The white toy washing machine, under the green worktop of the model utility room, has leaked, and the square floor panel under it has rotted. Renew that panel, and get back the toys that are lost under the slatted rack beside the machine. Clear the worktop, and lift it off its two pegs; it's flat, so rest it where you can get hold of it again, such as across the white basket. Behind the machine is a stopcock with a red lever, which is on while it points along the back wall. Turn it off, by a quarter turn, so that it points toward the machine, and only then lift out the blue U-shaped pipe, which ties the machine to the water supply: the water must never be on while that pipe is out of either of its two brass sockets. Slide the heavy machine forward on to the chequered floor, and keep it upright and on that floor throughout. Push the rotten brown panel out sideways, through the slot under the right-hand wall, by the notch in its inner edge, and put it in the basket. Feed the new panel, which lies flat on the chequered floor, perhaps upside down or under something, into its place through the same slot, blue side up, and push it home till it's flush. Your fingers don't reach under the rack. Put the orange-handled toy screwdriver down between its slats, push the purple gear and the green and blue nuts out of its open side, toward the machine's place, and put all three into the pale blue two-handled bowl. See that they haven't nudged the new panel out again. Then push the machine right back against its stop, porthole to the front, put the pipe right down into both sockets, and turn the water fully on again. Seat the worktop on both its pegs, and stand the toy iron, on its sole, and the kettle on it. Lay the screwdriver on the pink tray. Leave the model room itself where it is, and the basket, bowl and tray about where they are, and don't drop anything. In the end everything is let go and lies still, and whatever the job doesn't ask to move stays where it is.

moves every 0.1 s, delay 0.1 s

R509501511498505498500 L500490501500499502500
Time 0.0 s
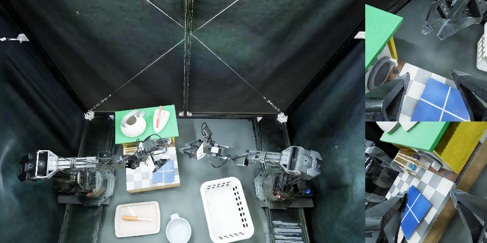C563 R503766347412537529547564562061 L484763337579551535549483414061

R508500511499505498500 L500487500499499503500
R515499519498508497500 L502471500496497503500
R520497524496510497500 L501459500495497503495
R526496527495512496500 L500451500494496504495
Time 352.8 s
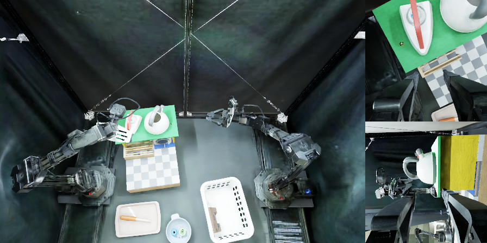C563 R533751382401499515499600501037 L438730349513591540596499472035

hold
L501502500
L501502500
L501502500
hold
L501502500
hold
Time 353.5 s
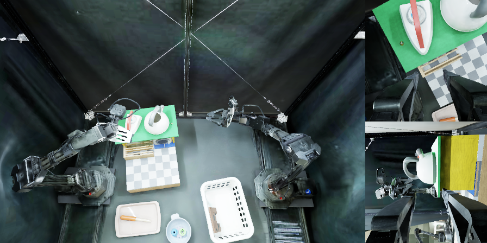C563 R533751382401499515499600501037 L438731349512591540596500472035

hold
hold
hold
hold
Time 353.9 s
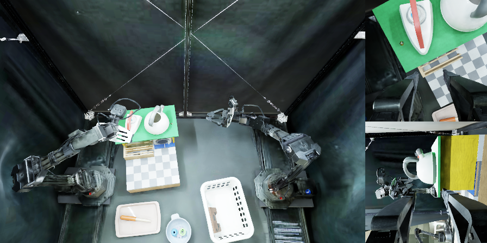C563 R533751382401499515499600501037 L438731349512591540596500472035

hold
hold
hold
hold
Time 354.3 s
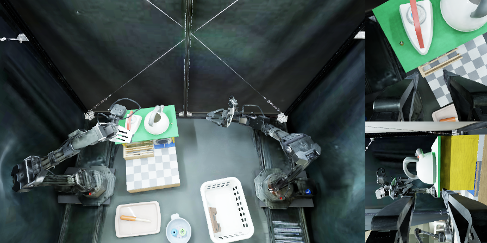C563 R533751382401499515499600501037 L438731349512591540596500472035

hold
hold
hold
hold
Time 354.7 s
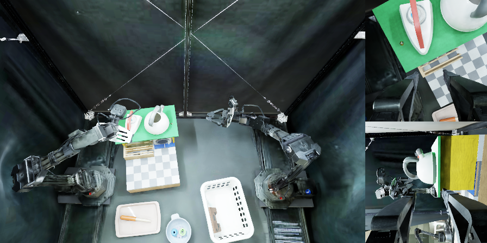C563 R533751382401499515499600501037 L438731349512591540596500472035

done
